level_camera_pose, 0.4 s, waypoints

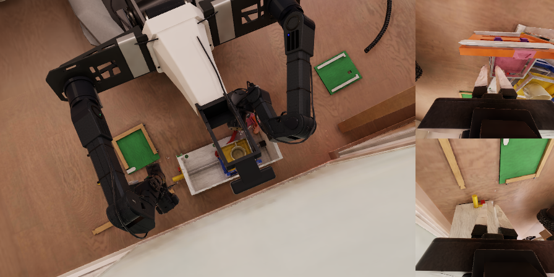R -170 1342 64, 1 97 22, -32 -21 92, 13. L 110 1353 300, 2 100 -1, 56 -2 -83, 14. Camera 1494, 0 99 15, 100 0 0
R458836266501597522468479592013 L528838325502600499556498417014

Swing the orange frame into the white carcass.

R458836266501597522468479592014 L527830325501600499555499417014
